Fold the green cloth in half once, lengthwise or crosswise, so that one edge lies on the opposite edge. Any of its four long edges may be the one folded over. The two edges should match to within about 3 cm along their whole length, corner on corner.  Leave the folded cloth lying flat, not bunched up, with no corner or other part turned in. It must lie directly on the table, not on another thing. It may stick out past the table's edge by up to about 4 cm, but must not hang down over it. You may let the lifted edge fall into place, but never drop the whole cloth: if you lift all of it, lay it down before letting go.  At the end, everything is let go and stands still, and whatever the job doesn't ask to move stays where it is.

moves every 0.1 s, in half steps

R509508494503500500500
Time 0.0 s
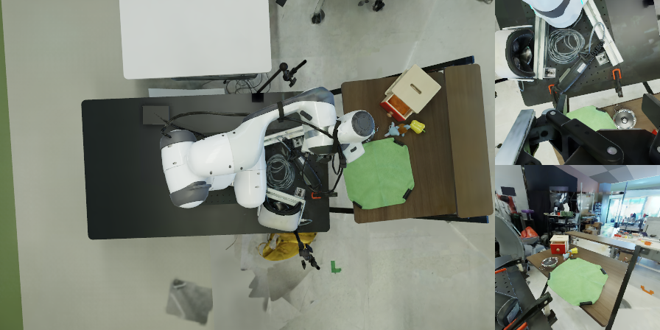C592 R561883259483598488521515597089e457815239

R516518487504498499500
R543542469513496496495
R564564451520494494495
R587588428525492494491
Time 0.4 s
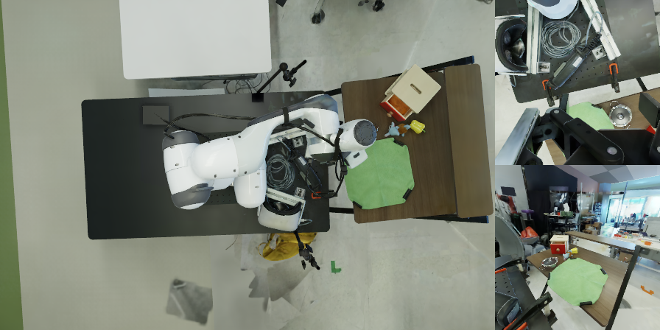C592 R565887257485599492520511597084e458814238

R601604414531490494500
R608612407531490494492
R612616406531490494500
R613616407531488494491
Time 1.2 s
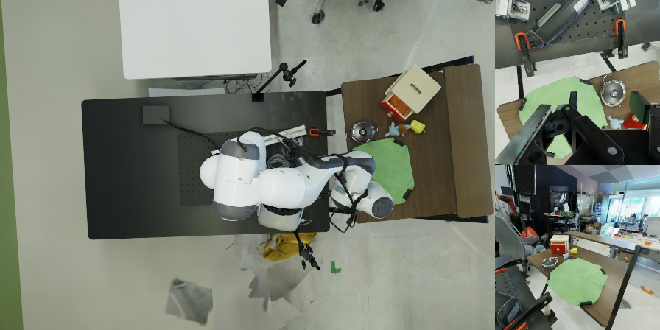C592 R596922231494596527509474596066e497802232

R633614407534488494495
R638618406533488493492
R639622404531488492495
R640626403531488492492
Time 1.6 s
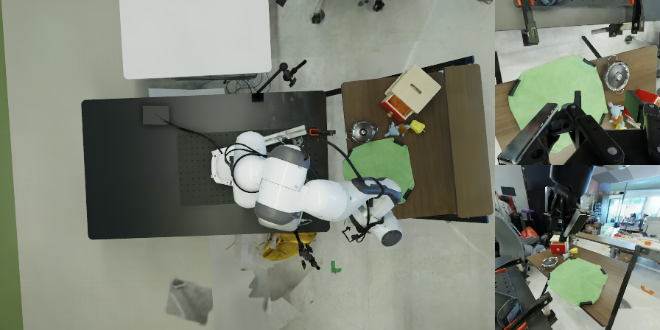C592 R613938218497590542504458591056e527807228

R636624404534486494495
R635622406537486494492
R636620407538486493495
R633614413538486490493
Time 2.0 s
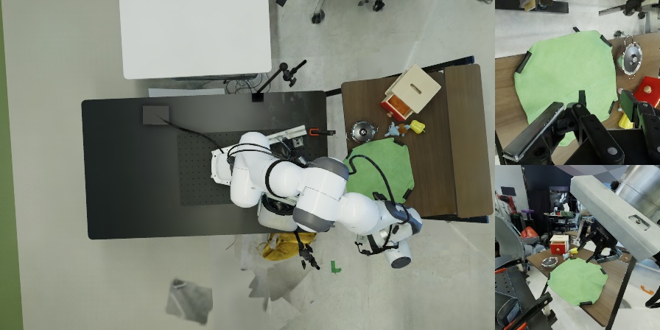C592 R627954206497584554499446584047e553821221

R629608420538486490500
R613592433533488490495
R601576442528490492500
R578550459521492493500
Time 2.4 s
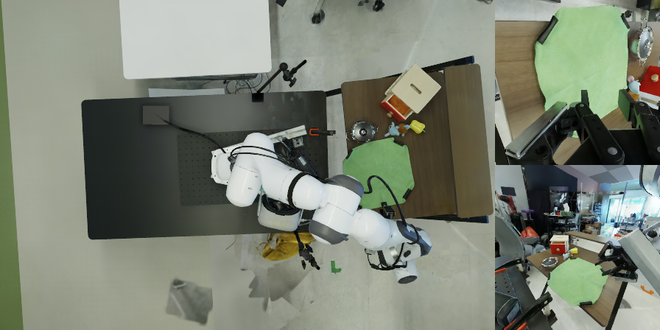C592 R642971195496575566493434574042e568845207

R564530471517494494500
R545510483511496494500
R533496490510496496500
R523488494507498496500
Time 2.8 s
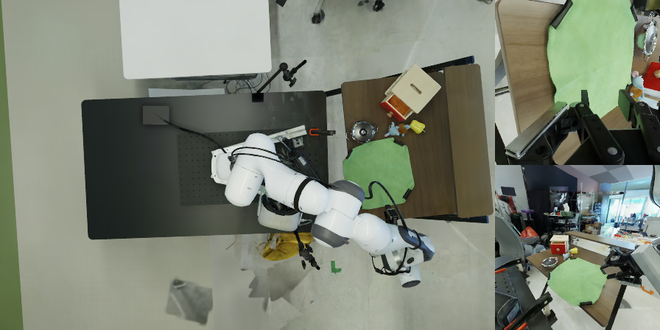C592 R646975192496572569491431572042e571855203

R517486497507498496500
R513486499506500497500
R510488499506500497500
R507490499
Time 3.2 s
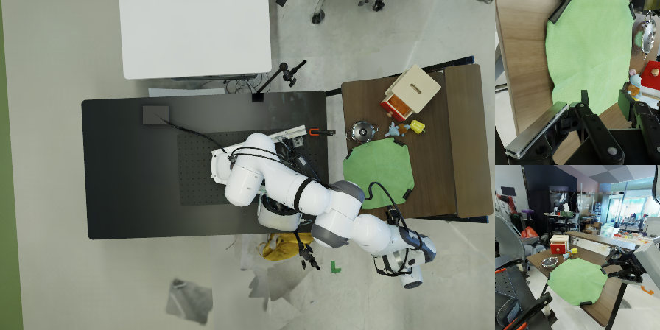C592 R648974192496571570490430571042e571856202

R506494497
hold
hold
hold
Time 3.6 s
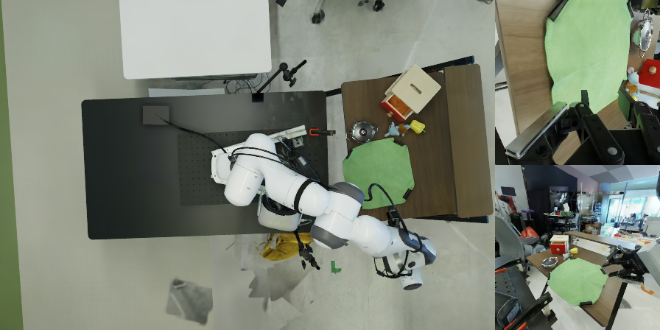C592 R649973192497570571489429570042e571857201

hold
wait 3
R500508500503502500500
R501514501507504499500
R506534500516506499500
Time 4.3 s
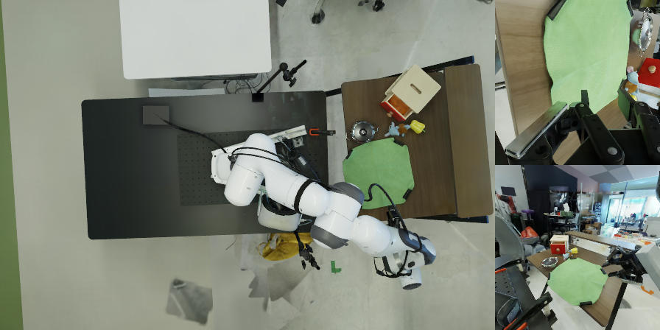C592 R649974192497569572490428569042e571858201

R508552500523510497500
R511568497524510496500
R513580496523510497500
R513578496517508497500
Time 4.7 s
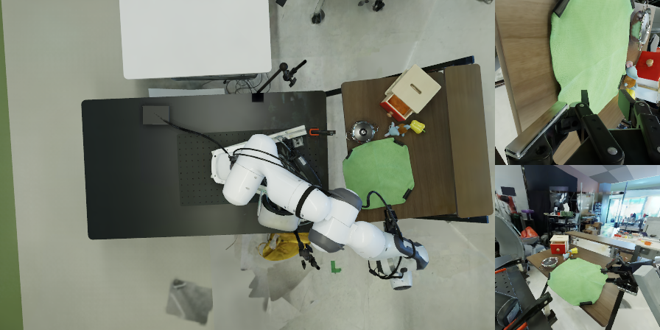C592 R649983193502561579492421561042e571868196

R516572496510504499500
R514560497
R514550497
R513540499
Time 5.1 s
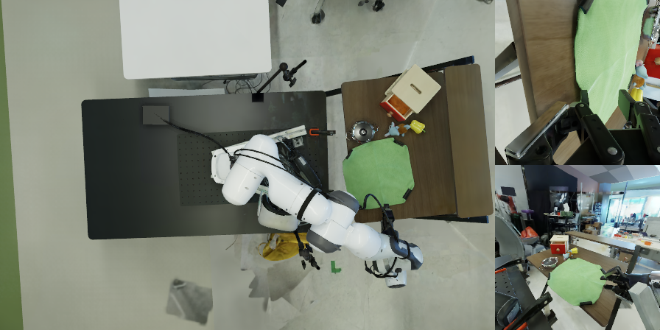C592 R650992192504558581492419558042e572878193

R510534499
R506524497
R504516496
R503508497
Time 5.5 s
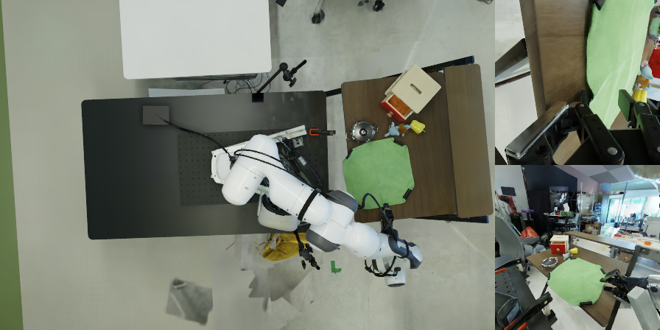C592 R651995193504558581492419558042e572882193

R503508497
R501508499
R501508499
R500508497
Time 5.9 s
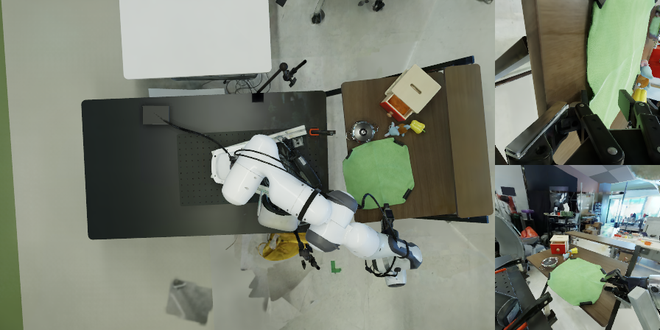C592 R651995192504558581491419558042e571883193

R499508499
R499508499
R499508499
R499508499
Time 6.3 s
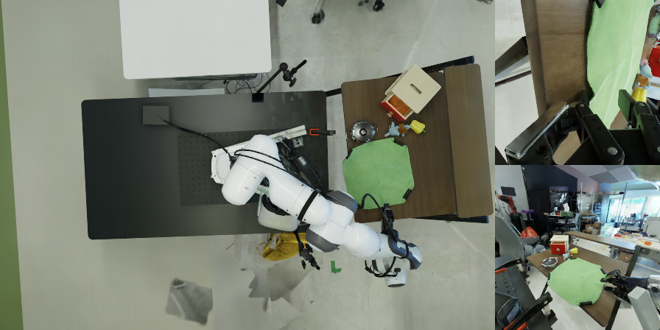C592 R651995192504558582492419558042e571884192

R499508499
R499508499
R499508499
R499506499
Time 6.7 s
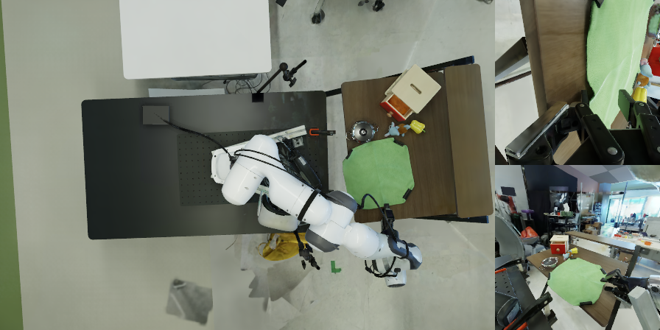C592 R651995192504557582493419558041e571884192

R497504503499500501491
R497502506497500500491
R496506507497500500482
R500504508499500499490
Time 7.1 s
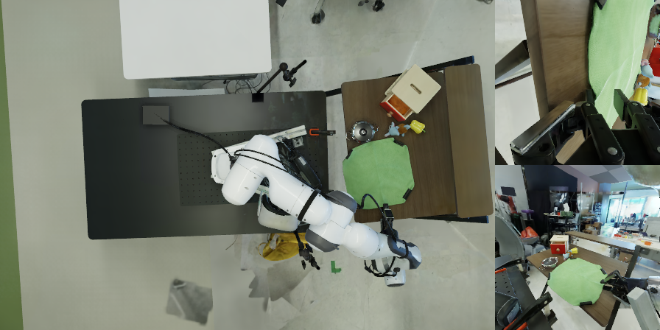C592 R651997193504557582493418557026e571884192

R499506510499500499483
R500504508499498499492
R500500506497498497480
R503496503496498499487
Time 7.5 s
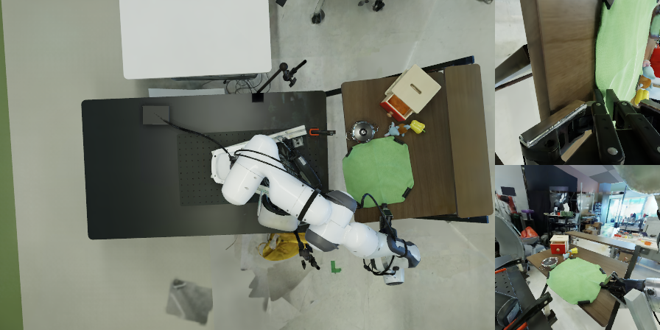C592 R650998194504557582494418557010e571885193

R503494500496498499489
R503492500497498497493
R503492500497498497493
R503492500497498497493
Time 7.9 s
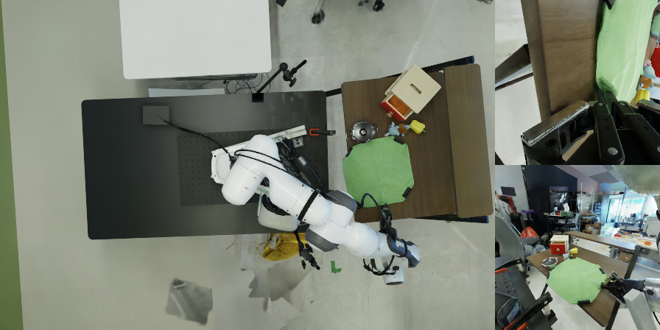C592 R651998194504557582494418557008e571885193

R503490500
R500490500
R497492500
R496494501
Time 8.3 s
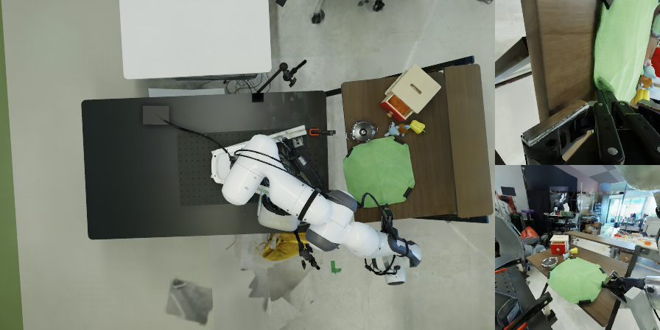C592 R652998194504558581492419558008e572885193

R493498501
R493500501
R493500501
R496500501
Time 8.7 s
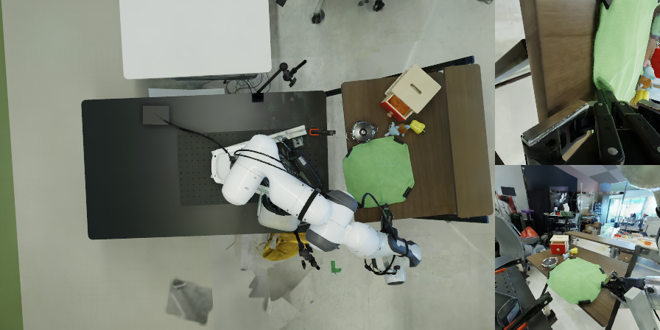C592 R651997194504558582492419558008e572884193

hold
hold
R500492500494500500493
R500486500490500499493
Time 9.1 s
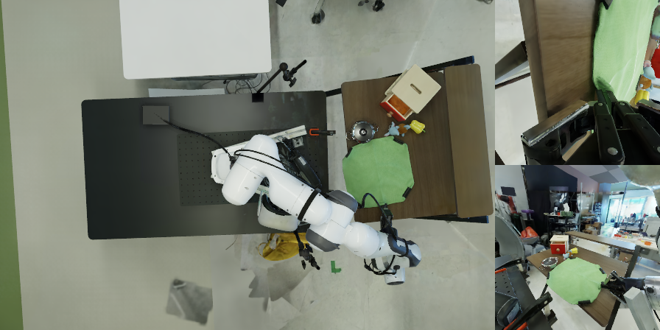C592 R651997194504559581492419559008e572882194

R499466504477500497493
R496448507466500494493
R490426513453500493493
R484408518445500493493
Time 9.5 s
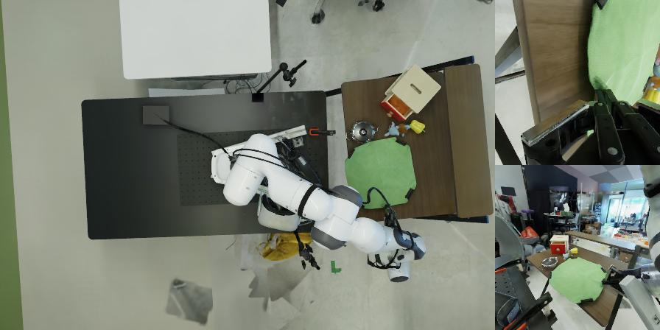C592 R653992193507571570489431572008e573867200

R477398525441500494493
R469396531439500493493
R464404538439500493493
R462412541439502493493
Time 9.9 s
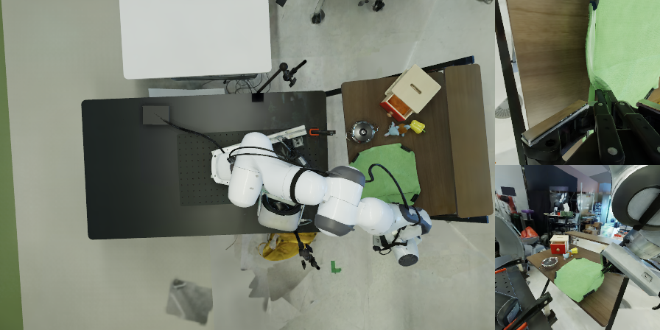C592 R653979197511589544485458590008e570843216

R462420549439504493493
R464426555441506491493
R469434568441506491493
R473440575442506490493
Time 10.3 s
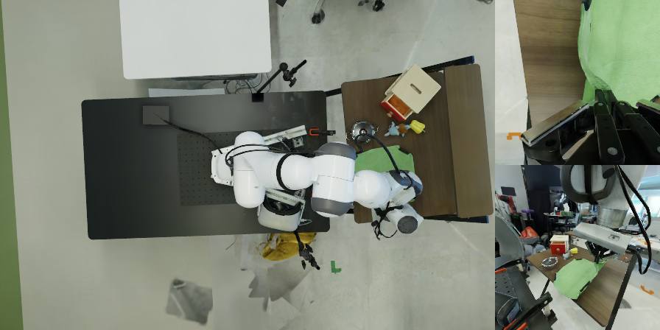C592 R650969206516598513482490598008e562828234

R477450582442506490493
R483460585442506487493
R487472586442508487493
R494482588441508486493
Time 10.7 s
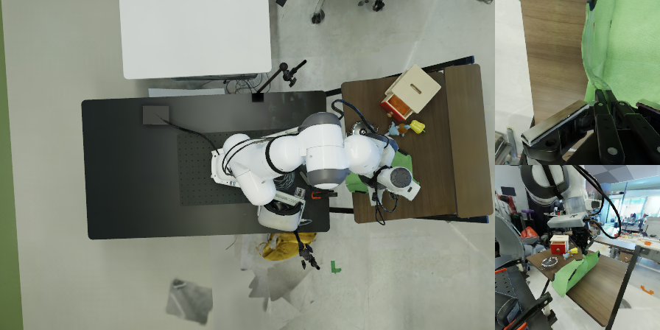C592 R646964218520597487481517597007e555823252

R503494585439508484493
R515504581434506481493
R528518576431504479493
R535526572428504479493
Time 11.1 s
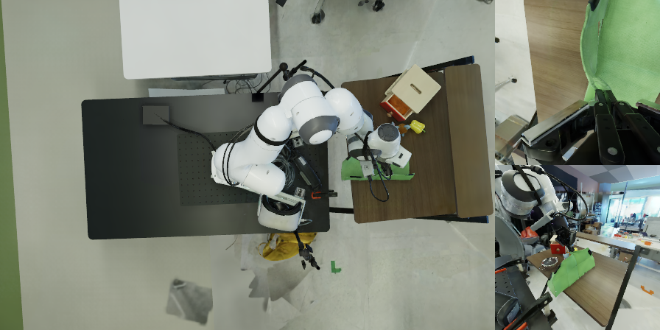C592 R639966236524588459483545588007e543833285

R541540567427504477493
R548548568425502479494
R554556562429502477494
R554564560432500477494
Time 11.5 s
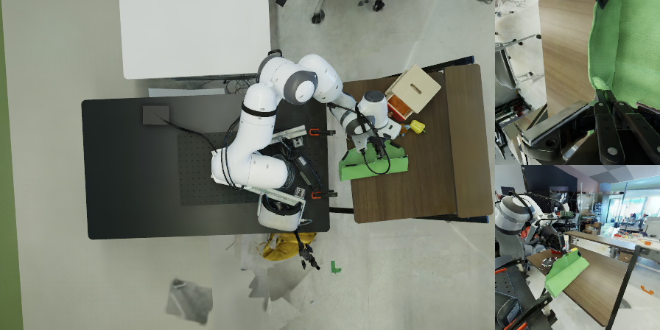C592 R638974247528570435487570570007e529859308

R554564548442500479494
R549564541451500481494
R545552531463500486494
R538544527475502489494
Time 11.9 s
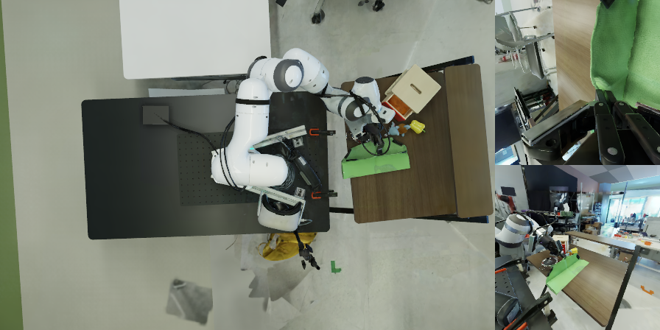C592 R640982251533553421491585553007e522881315

R532530521484502490494e516558496
R525520520492502494494e518532493
R520514520496504496494
R515514518499506496494
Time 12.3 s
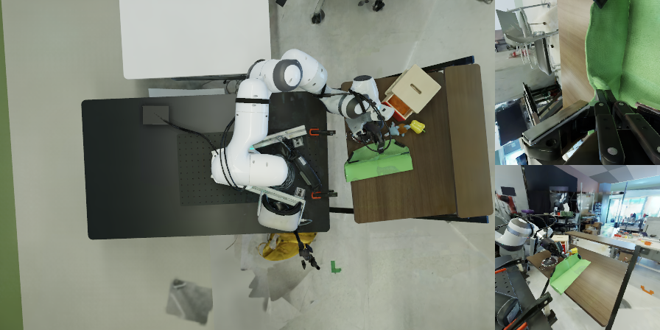C592 R642983251534548419492587548006e522886315

R515514518500506497494
R515514516
R517514517
R515514518
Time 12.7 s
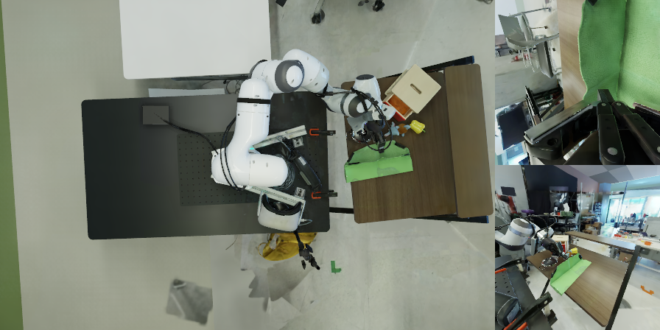C592 R643983252532547418494587548001e524886314

R508512517
R504508513
R500502508
hold
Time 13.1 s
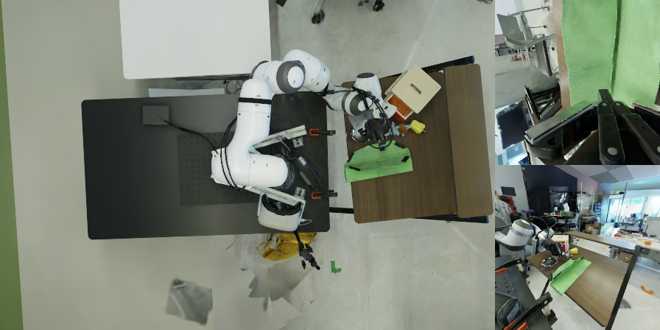C592 R644985254533547418494587548000e525888314

R497496500
R496496499
R496496499
R496496499
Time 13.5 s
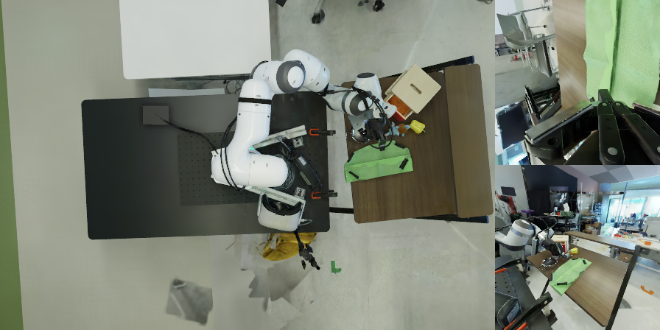C592 R644985254533547418494587548000e525888314

R496496499
R496496499
R496496499
R497496500
R497496500
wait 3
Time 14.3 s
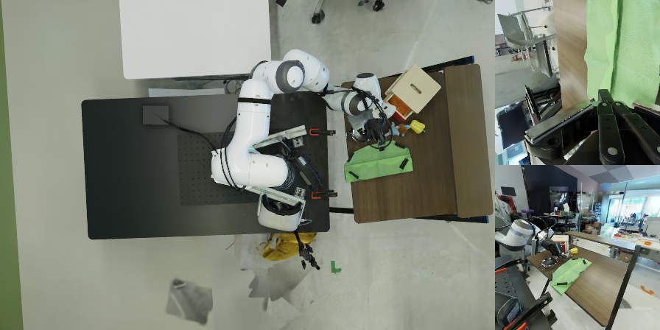C592 R644985253533547418494588548000e524888314

hold
hold
hold
hold
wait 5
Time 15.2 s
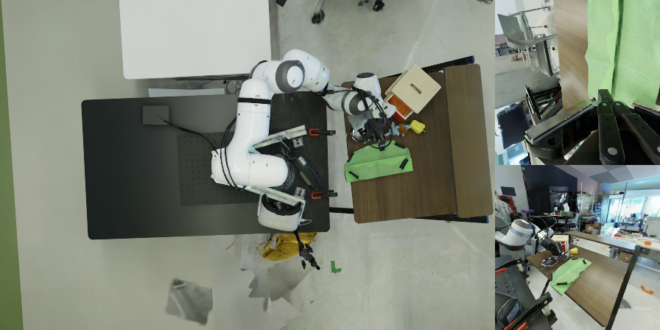C592 R644984253533547418494588548000e524887314

R501492496500498500514
R501480493
R504446484500498500514
R506416480499498501506
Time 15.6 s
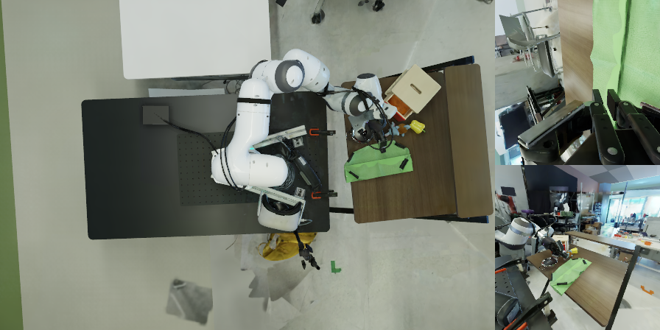C592 R644982252533547418495588548015e524886314

R507384470503498503513e494406497
R504366465507498504511e496378493
R502368456525498509511
R497378452541498513500
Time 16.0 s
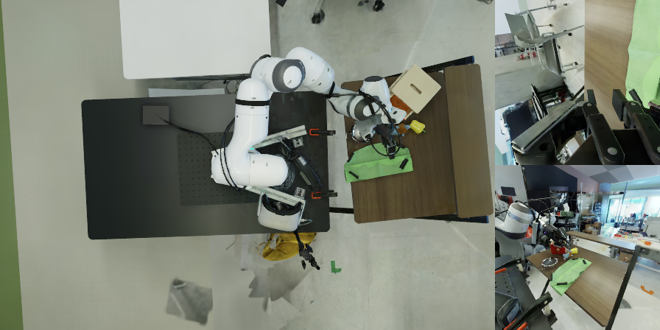C592 R647961246533548419495587550029e524871313

R492412455558498519500
R492442460571498523500
R494476472579498523500
R499494482583498522500
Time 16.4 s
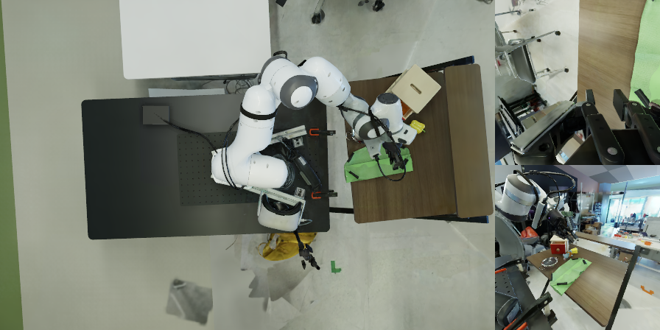C592 R646952236527571435488570571030e532845301

R501508496588498520500
R504514504588496517500
R508516509586496516506
R511512509583496513506
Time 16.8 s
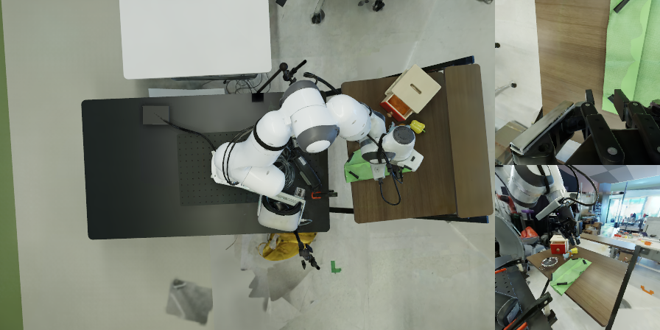C592 R644957233517593468483534592034e545825273

R516512504579496512505
R518516501576498512500
R516526499573498514500
R514538497573498517500e561528386
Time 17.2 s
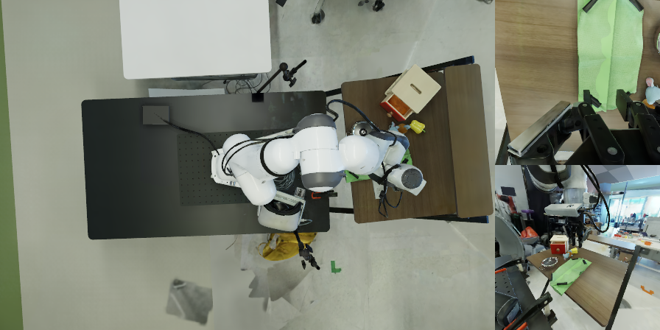C592 R645958231510599507482495598036e551819248

R514550497572498519500e571548398
R516558496572498519500
R520566494568498517500
R523572494566498516500
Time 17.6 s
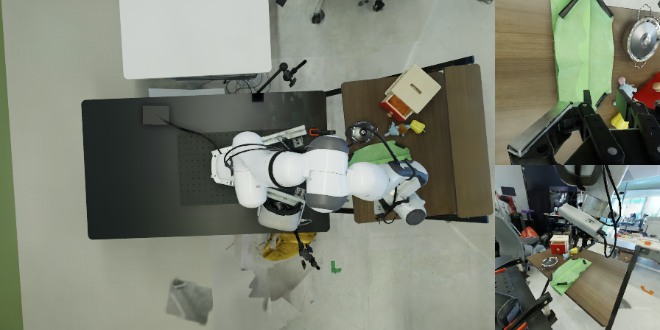C592 R644961229502591540483460590036e558824234

R524572499557500514500
R525568500549500513500
R524558504537500509500
R523548509527500507500
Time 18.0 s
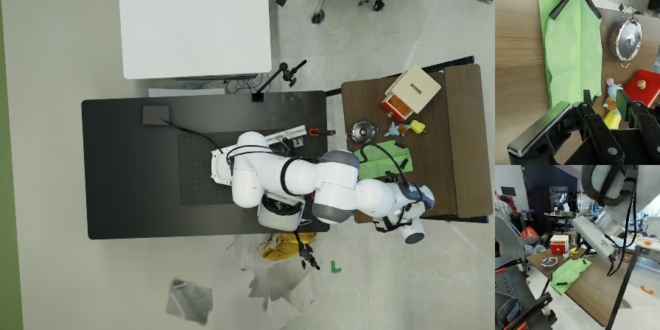C592 R644967227496581559485441579036e566833225

R521538510518500504500
R517530511513500504500
R514526511510502501500
R511524509508502503500
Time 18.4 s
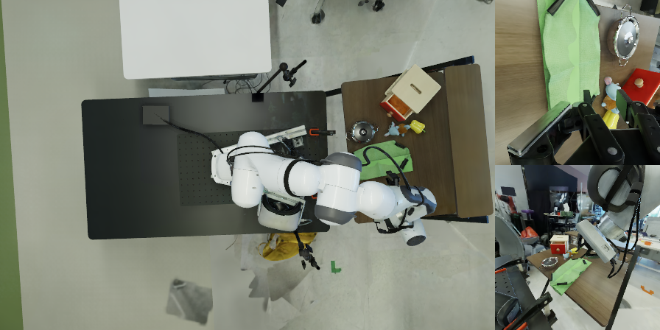C592 R646968228495578562485438577036e568836224

R507524507508502503500
R506524503506502503500
R506520500
R503510500
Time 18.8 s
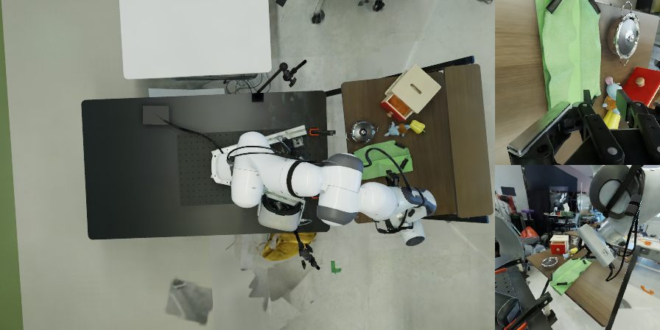C592 R646971229495577564486436575036e570839223

hold
R501494501
R500492500
R497494500
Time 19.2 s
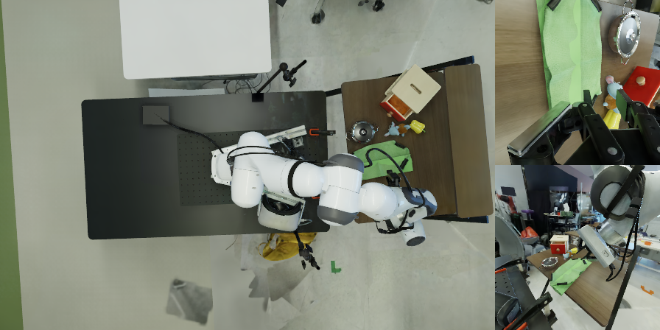C592 R647972229495576565486435575036e570840223

R496496501
R496496501
R496496501
R496496501
R496496501
R494496500
R494496500
R493498501
R494500500
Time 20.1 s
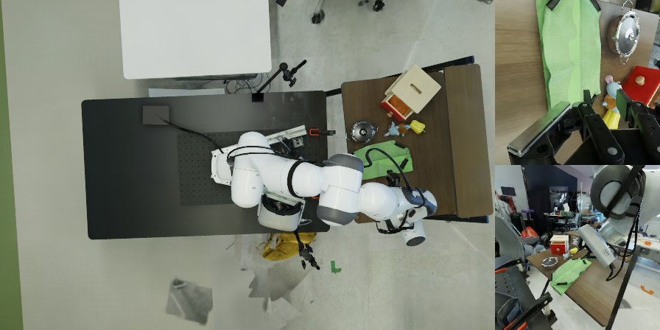C592 R647971229495576565486435575036e570839223

R496500501
hold
hold
hold
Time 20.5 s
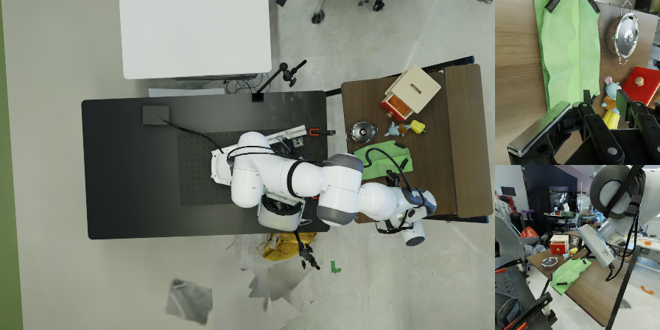C592 R646971229495576565487435575036e570839222

hold
R501506499503500500500
R501510496507500501500
R503526494518500504500
R506540489530500507500
R514564483537500506500
R521582479541500504500
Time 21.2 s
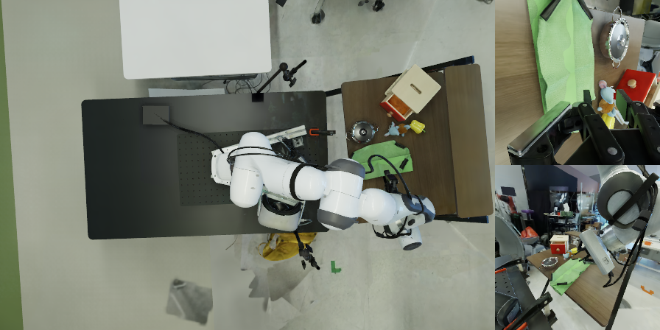C592 R644974229492568573490426567036e572845218

R526592483534500503500
R527594487527498502500
R528586494516498499500
R528574500510498499500
